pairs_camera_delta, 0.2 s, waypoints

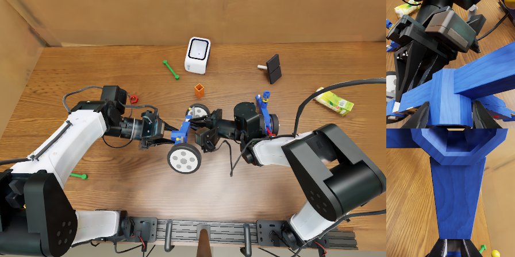R -3 -18 679, -91 -17 37, -5 -86 -51, 13. L -58 21 609, 92 16 35, -8 96 -25, 33. Camera 748, -5 -38 -92

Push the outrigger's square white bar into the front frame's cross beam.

R: position x=+0 y=-1 z=-4 rotation rx=+0.3 ry=-1.1 rz=-0.5 grip=-13 | L: position x=+1 y=+0 z=-3 rotation rx=+0.2 ry=+0.5 rz=-0.1 grip=-21
